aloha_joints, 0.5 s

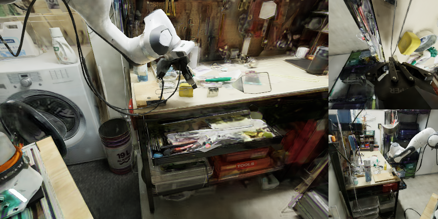R joints -19 22 9 -107 -36 155 59, 726 -161 86, 42 -30 -86, 65 75 6, 4. Camera 164 -584 413, 55 62 -55, 74 -67 -2
[-0.340, 0.389, 0.153, -1.865, -0.635, 2.700, 1.031, 0.05]

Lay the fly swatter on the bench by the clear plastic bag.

[-0.434, 0.636, 0.247, -1.490, -0.500, 2.648, 0.714, 0.00]
